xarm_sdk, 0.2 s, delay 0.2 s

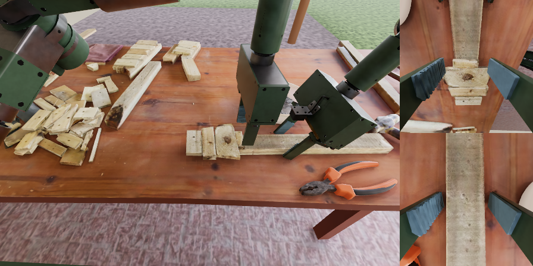R 447 -185 18, -2 43 -90, 100 4 0, 68. L 441 -83 64, 0 0 -100, -100 -5 0, 65. Base. Head 2 45. Camera 139 4 351, 70 3 -71, 4 -100 0
right.set_servo_cartesian([446.5, -185.3, 17.5, 179.9, -25.3, 92.6])
right.set_gripper_position(669)
left.set_servo_cartesian([441.3, -82.8, 63.7, 179.8, 0.1, -87.3])
left.set_gripper_position(643)
base.move(0.0, 0.0, 0.0)
head.move(2.0, 45.0)

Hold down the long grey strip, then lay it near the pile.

right.set_servo_cartesian([446.6, -185.3, 17.6, 180.0, -25.1, 92.6])
right.set_gripper_position(93)
left.set_servo_cartesian([441.7, -83.4, 58.2, 179.8, 0.0, -87.3])
left.set_gripper_position(637)
